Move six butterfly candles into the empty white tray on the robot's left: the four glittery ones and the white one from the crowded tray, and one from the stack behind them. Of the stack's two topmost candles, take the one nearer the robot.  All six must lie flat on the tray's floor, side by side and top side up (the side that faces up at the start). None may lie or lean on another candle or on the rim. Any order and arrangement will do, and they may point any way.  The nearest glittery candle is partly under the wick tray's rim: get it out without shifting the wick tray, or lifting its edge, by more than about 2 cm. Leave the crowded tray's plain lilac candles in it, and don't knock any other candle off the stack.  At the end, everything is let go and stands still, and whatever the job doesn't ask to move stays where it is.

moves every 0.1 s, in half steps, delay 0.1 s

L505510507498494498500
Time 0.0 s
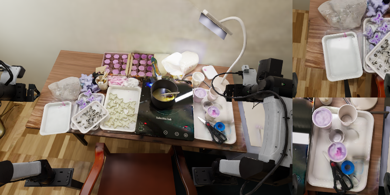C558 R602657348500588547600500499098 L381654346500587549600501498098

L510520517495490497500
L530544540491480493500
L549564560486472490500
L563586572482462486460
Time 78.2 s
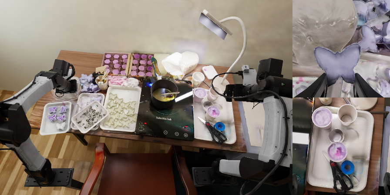C558 R602657348500588547600500499098 L401706383495592539599500513031

L433488382516508500490
L435488380518508501490
L437494380518506501490
L439498383518508501490
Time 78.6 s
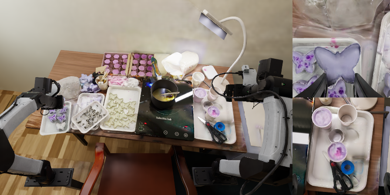C558 R602657348500588547600500499098 L386708359493590544599501513031

L442500389516508502490
L452500402514510502490
L461504412512512502490
L481514438508514499490
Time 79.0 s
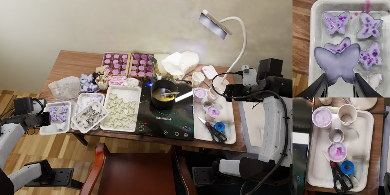C558 R602657348500588547600500499098 L375711340491587549599502515031

L495520462506514497490
L510526484499514494490
L518528496497512492490
L514514502499510492490
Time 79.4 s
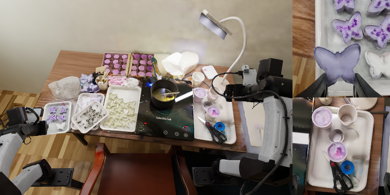C558 R602657348500588547600500499098 L375716335494588547600502510031

L510506501499506494490
L509494505503504495490
L507492505505504495490
L505490505506502497490
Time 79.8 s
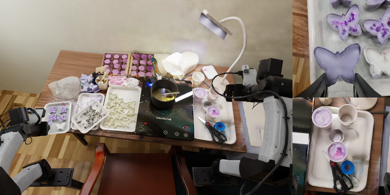C558 R602657348500588547600500499098 L375718334496589545600501508031

L507490505506502497490
L505490505506502497490
L505492503506502497490
L505490503506502497490
L505490503506502497490
L505490503506502497490
L505490503506502497490
L505492505506502497490
L505492505506502497490
L505492503
L503492504
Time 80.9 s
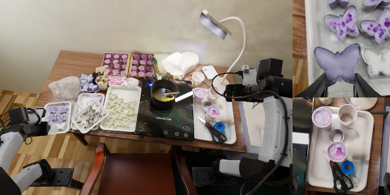C558 R602657348500588547600500499098 L376718334497589546600500507031

L503492504
L503494504
L500494502
L502498502502498498490
L505502503499496496490
L505514503497496492490
L505524503493496491490
L504528501489498491490
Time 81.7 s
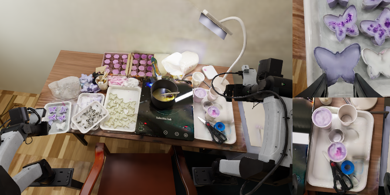C558 R602657348500588547600500499098 L376719335498590544600498508031

L504528501489500493490
L503522504493500495490
L503516504495500497490
L503510504
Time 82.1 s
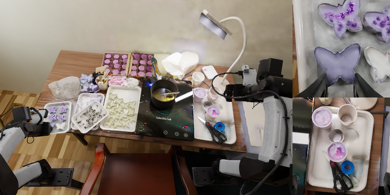C558 R602657348500588547600500499098 L376724335500592538600496508031

L505506503
L505504503
L504502501
L504502499
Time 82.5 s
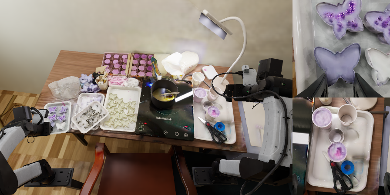C558 R602657348500588547600500499098 L376724335500592538600496508031

L504502499
L504502499
L504502499
L504502499
L504502499
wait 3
L502502500498500498514
L502502500498500498508
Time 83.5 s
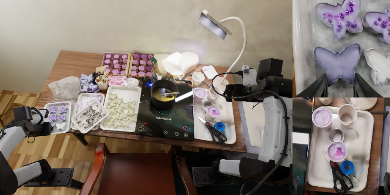C558 R602657348500588547600500499098 L376724335501592538600496508034

L498486498504498499500
L494468499512494502500
L492444497521492505500
L491430495527492508500
